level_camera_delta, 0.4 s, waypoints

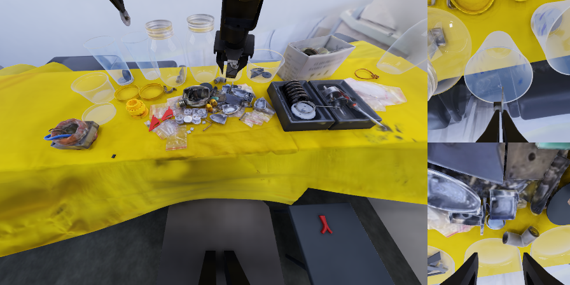R 50 222 400, -3 96 28, -99 -6 11, 39. L -256 94 485, 1 99 11, -99 0 16, 2. Base. Camera 289, 0 87 50, 100 1 0

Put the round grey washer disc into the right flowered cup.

R501509508504490498499 L500500500500500500498 B500500500
